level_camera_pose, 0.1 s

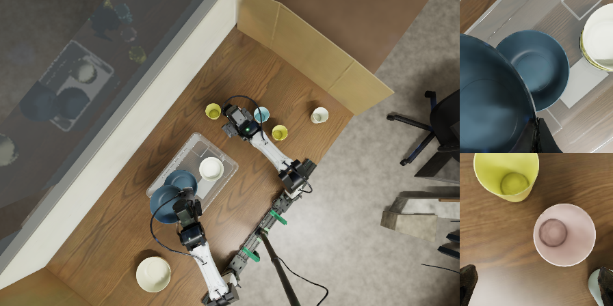R 18 1290 250, -26 90 34, 73 -5 68, 93. L -186 1202 -117, -24 87 44, 97 18 17, 3. Camera 1443, 0 100 7, 100 0 0
R505823313474590534573495568093 L453801221476587544597518517003

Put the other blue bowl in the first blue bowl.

R504821318468588535572498569093 L453800225468585541594522528000
